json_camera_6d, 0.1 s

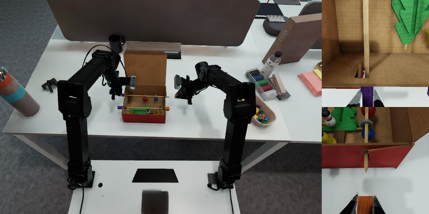R 83 -57 987, -73 36 58, 2 -84 55, 15. L -208 -67 979, 14 53 83, -2 84 -54, 11. Camera 871, 3 -54 -84
{"right": {"position": [0.083, -0.057, 0.987], "rotation": [-0.688, -0.409, -0.600, 0.022, -0.837, 0.546], "gripper": 0.015}, "left": {"position": [-0.208, -0.067, 0.979], "rotation": [0.990, -0.063, -0.128, -0.016, 0.844, -0.536], "gripper": 0.011}}

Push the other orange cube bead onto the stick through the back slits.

{"right": {"position": [0.080, -0.057, 0.988], "rotation": [-0.688, -0.408, -0.601, 0.022, -0.838, 0.545], "gripper": 0.000}, "left": {"position": [-0.208, -0.067, 0.979], "rotation": [0.990, -0.063, -0.129, -0.016, 0.844, -0.536], "gripper": 0.000}}
